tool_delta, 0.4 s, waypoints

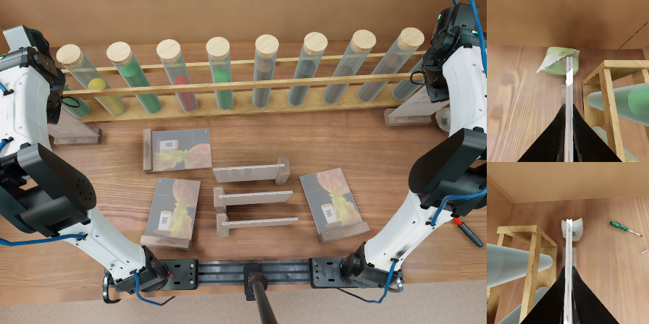R 508 591 381, 62 78 10, 7 8 -99, 6. L -501 597 319, -63 78 0, -4 -3 100, 6. Camera 786, 0 95 31, 100 0 0

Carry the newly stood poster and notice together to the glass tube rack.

R491502519496499496494 L490500515504499502494
